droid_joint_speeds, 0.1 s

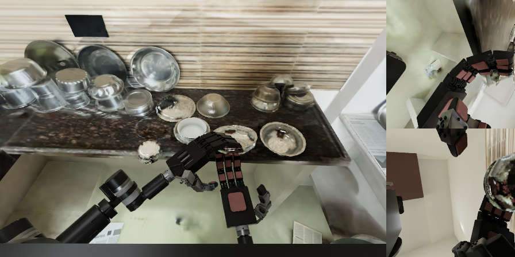R joints 89 -96 -119 -53 30 -48 144, 395 -189 95, 57 -65 49, 57 75 34, 117, tips -36 84 169, 67 202 220, 70 229 194, 66 253 166. L joints 55 88 136 68 17 21 113, 442 -84 41, -42 -90 9, -86 43 28, 118, tips -32 -92 163, 62 -216 209, 59 -243 184, 53 -260 151. Torso joints 76. Base. Camera 110 1 685, 66 1 -75, 0 -100 -1

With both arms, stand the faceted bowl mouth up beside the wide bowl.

[0.03, -0.02, -0.02, 0.18, 0.02, -0.15, 0.15, 0.00, 0.000, 0.000, 0.000, 0.000, 0.000, 0.000, 0.000, 0.000, 0.000, 0.000, 0.000, 0.000, 0.02, 0.08, -0.03, -0.16, 0.14, 0.15, 0.21, 0.04, 0.000, 0.000, 0.000, 0.000, 0.000, 0.000, 0.000, 0.000, 0.000, 0.000, 0.000, 0.000, 0.000, 0.000, 0.000, 0.00]
